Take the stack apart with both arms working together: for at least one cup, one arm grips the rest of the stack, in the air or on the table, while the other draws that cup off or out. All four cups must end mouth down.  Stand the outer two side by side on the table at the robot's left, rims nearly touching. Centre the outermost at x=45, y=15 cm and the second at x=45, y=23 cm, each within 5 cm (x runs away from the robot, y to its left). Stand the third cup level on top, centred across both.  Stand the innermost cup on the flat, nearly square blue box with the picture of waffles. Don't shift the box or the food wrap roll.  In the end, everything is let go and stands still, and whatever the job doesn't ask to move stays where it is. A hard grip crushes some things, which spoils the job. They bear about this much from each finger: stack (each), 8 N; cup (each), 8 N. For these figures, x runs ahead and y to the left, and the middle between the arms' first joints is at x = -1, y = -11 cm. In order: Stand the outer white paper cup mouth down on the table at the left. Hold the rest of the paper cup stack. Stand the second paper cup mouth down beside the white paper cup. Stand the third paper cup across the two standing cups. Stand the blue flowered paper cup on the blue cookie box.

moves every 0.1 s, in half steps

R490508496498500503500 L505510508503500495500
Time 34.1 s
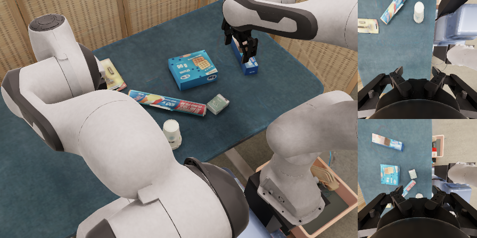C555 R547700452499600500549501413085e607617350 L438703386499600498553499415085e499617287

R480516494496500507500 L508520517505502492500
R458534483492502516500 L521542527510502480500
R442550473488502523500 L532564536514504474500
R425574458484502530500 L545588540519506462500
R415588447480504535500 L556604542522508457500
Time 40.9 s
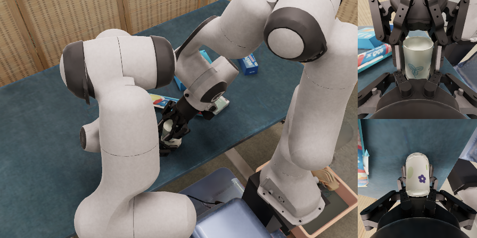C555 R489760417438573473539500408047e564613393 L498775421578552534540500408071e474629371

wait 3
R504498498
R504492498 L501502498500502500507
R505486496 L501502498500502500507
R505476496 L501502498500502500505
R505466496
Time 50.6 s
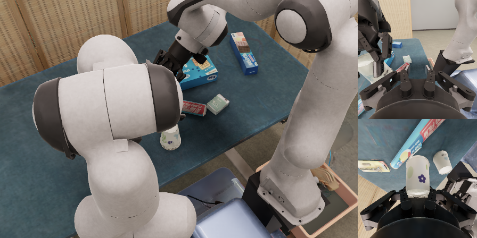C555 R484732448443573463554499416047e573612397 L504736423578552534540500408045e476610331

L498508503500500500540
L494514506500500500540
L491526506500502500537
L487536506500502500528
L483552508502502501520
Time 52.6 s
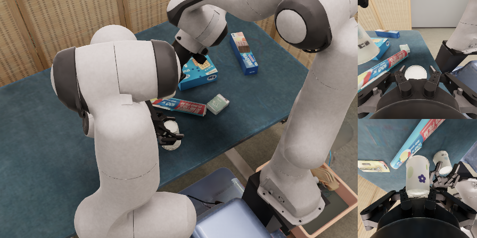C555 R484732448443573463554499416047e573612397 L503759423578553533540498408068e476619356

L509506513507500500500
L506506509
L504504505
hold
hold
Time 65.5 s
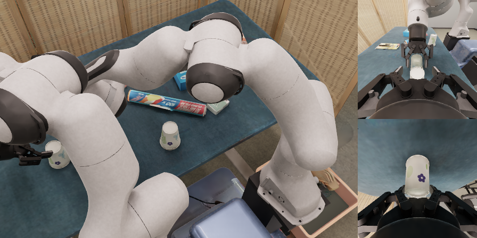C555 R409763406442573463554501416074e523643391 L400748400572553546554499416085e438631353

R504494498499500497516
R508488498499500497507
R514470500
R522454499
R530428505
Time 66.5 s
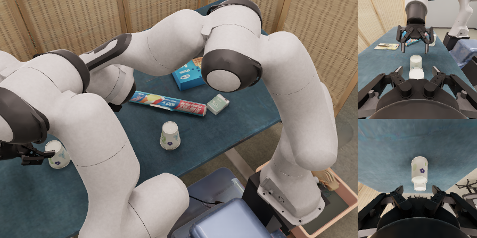C555 R418750413442574466552502415085e532632391 L403749400572553545553499415085e439630353

R678480517495494497500 L603500520
R682484515496494500500 L624496524
R680480511496494502500 L641494527
R677476507495494504500 L652490529506496499500
R673474507496496507500 L654490529506494499500
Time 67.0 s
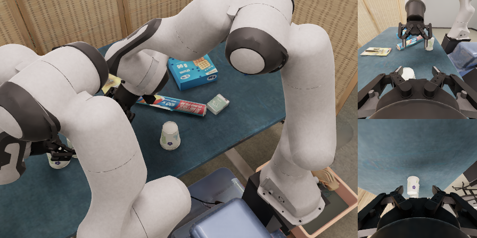C555 R446751421445576466553500415085e546622393 L425750405573553543552499414085e449623350

R671474506496496507500 L654490529503494499500
R671474506496496507500 L653490527503494499500
R669476505496496507500 L651488526503494499500
R668476504496494507500 L649488525502494501500
R669476502496492507500 L648490524502494501500
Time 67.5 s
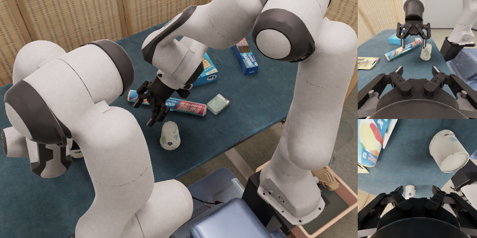C555 R474750427444576466551499414085e560615395 L454750410573552544551499414085e460617345

R667476501497492508500 L648490524502494501500
R664476502497494508500 L647490526500494500500
R663478501497494508500 L642490526500494500500
R659478498497494508500 L638490525
R641478494497494508500 L615492520
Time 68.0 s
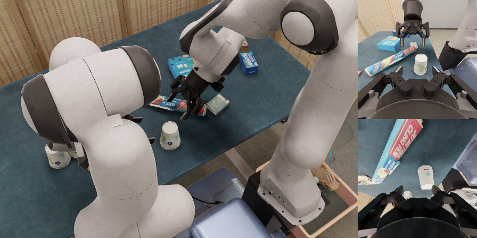C555 R502750434445576465552498414085e576611395 L481750415573553544552499414085e469613341

R621478488496494510500 L593492518
R578480481499494509500 L554492512
R543482473499492509500 L524492510503494499500
R519484470500492507500 L504492509503494499500
R509488468499492506500 L497492508503494499500
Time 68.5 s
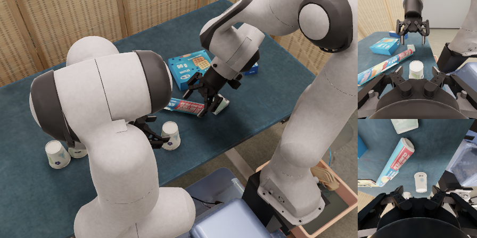C555 R513749436443575465551499414085e584610393 L491750416572553544552499414085e473612339

R509490470499492506500 L497492508503494499500
R509492470499492506500 L499492509504494498500
R509492478500494504500 L500494507
R507492485 L501496503
R504494493
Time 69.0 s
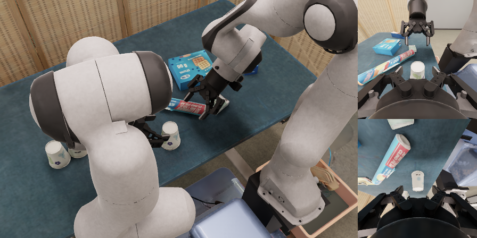C555 R514748432443573463554500416085e586610392 L490749417572553546554500416085e473612339

R501496498
hold
hold
R499504502
R499504502
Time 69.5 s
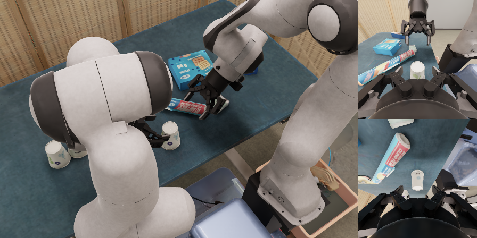C555 R514747432442573463554500416085e588610391 L490749417571552546554500416085e473612339

R501504503
R501504503
R501504503
R501504503
R501504503
R501504503
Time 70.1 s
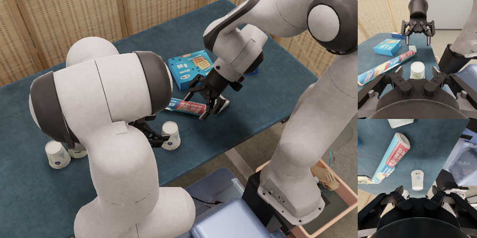C555 R515747432443573463554500416085e588610391 L490749417572552546554500416085e473612339

R501504503
R500502504
R498502503
R498500503
R498500503
hold
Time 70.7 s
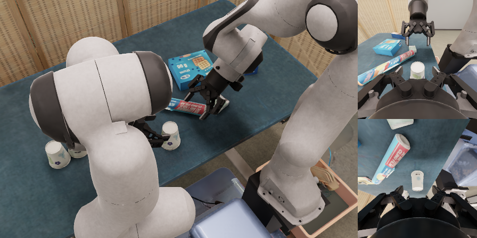C555 R515748432443573463554500416085e587610392 L490749417572552546554500416085e473612339

hold
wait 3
L503508507
L509518513
L519532522
L531544529
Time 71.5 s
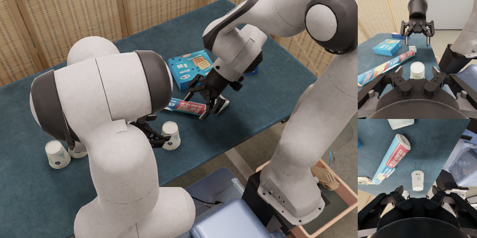C555 R515748432443573463554500416085e587610392 L492750417572551547555501416085e473613340

L545556538
L554562546
L553560543
L548554540496504502500
L535546531495502504480
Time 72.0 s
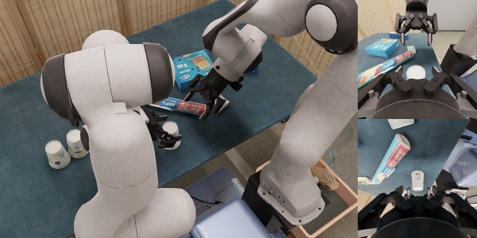C555 R515748432443573463554500416085e587610392 L501757422573550547554500416083e474616350

L523538527497502505480
L513528520497500505483
L507522516497500505492
L501518513497500505500
L501516513497500505500
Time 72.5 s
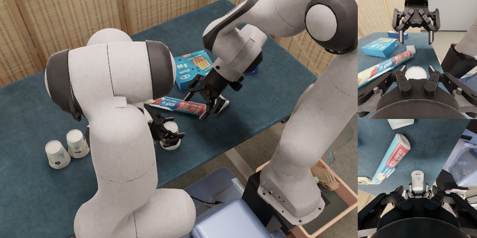C555 R514748432443573463554500416085e587610392 L503759423573550547554500416064e474618354

L501516513497500505500
L503516511497500505500
L504514509
L503512507
L501506503
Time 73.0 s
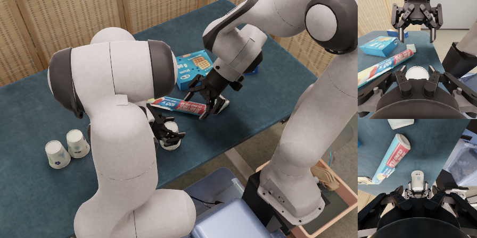C555 R514748432443573463554500416085e587610392 L503761425572552546554500416064e474619355

hold
L496500500
L496498500
L496496500
L498496499
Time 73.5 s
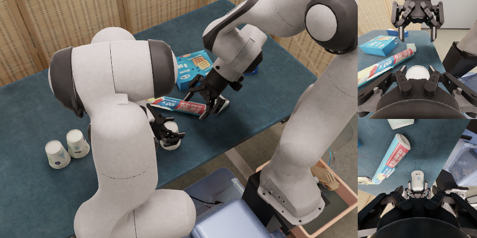C555 R514748432443573463554500416085e587610392 L503761425572552546554500416064e474619356

hold
L501496498
L501496498
L501496498
L501496498
L501496498500500500478
L501496498500500500478
L501496498500500500481
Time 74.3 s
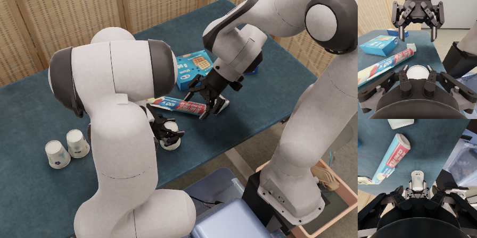C555 R514748432443573463554500416085e587610392 L503761425572552546554500416048e474619356

L501496498500500500490
L501496498
L502496497
L503490495
L504486493
